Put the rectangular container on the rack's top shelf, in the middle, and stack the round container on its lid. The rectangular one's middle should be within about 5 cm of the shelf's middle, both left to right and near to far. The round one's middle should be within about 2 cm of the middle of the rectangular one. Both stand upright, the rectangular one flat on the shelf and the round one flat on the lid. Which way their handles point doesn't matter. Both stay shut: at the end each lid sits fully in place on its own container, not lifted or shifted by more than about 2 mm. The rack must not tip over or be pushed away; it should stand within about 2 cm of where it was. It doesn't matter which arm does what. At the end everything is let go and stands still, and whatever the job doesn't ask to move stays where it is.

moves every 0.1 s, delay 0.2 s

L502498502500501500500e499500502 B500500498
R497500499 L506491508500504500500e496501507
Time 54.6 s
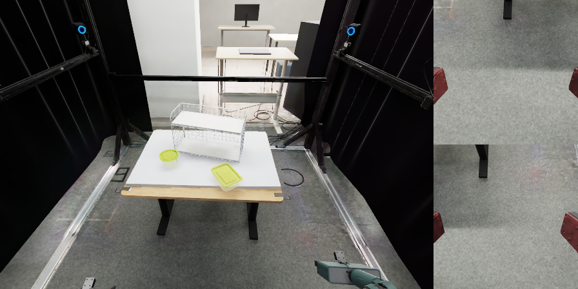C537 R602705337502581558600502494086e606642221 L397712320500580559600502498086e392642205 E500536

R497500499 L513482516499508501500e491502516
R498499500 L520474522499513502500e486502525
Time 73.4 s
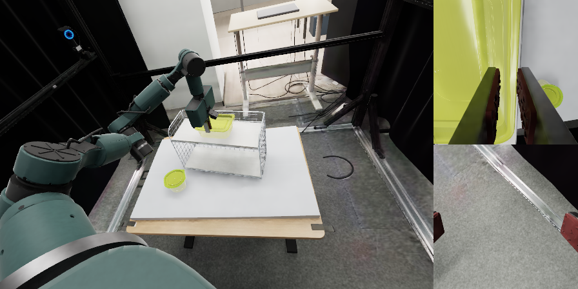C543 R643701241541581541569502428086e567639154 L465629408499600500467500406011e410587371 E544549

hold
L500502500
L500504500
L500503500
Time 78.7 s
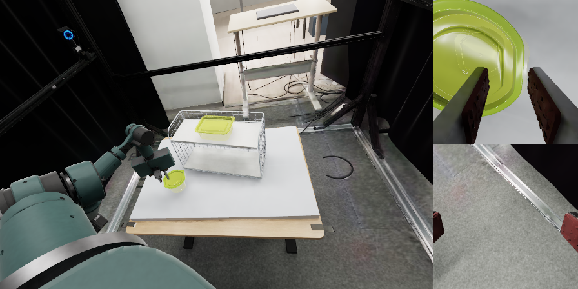C543 R643701241541581541569502428086e567639154 L402675389500600499404500473026e369615326 E544549

hold
hold
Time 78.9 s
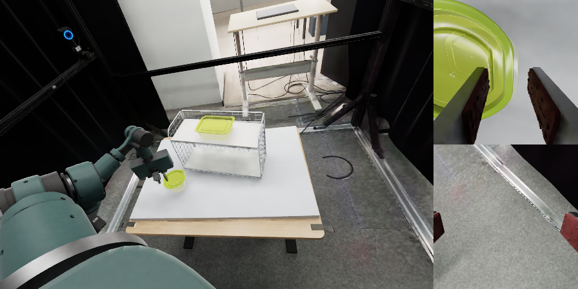C543 R643701241541581541569502428086e567639154 L402675389500600499404499473026e369615325 E544549

hold
L499502501
L498504501
L498506501
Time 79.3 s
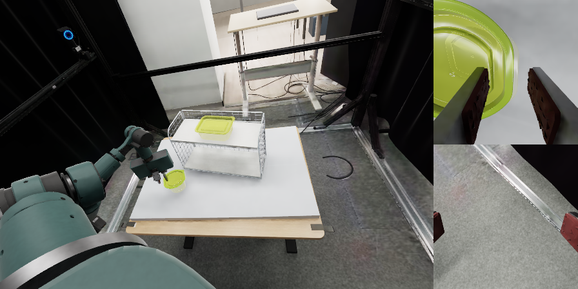C543 R643701241541581541569502428086e567639154 L402675389500600500404500473026e369615325 E544549

L499506501
L499504500
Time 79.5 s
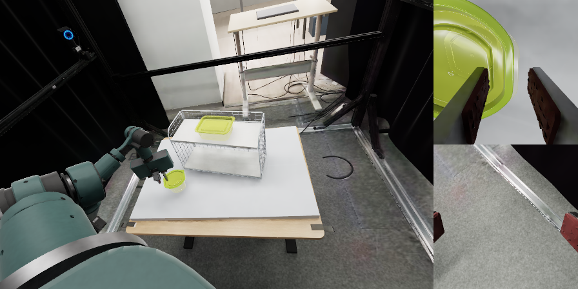C543 R643701241541581541569502428086e567639154 L402676390500600500404500473026e369615325 E544549

L500503500
L500504500
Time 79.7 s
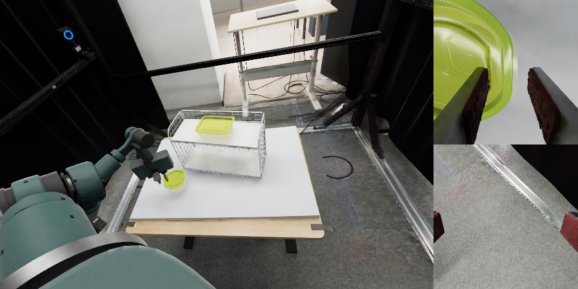C543 R643701241541581541569502428086e567639154 L401677390500600500404500473026e369615325 E544549

L500503500
L500502500
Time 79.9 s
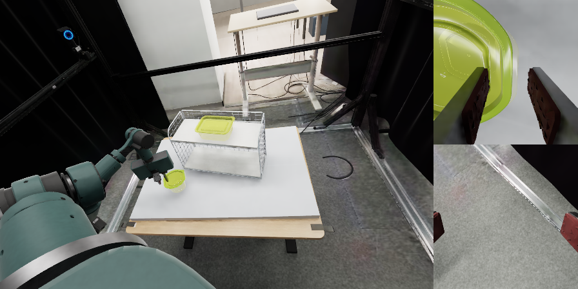C543 R643701241541581541569502428086e567639154 L401678390500600500404500473026e369615324 E544549

L500503500
L500502500500501500493
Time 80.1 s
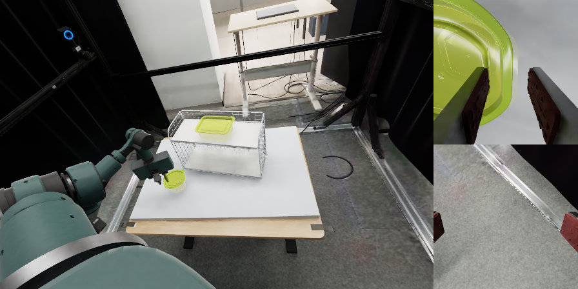C543 R643701241541581541569502428086e567639154 L401679390500600500404500473026e369615324 E544549

L500500500500501500493
L500500500500500500487
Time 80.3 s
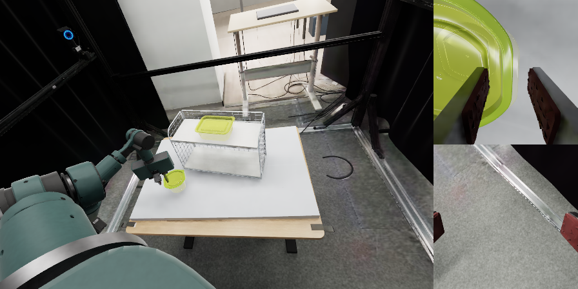C543 R643701241541581541569502428086e567639154 L401679390500600500404500474022e369615324 E544549

L500500500500500500487
L500500500500500500490
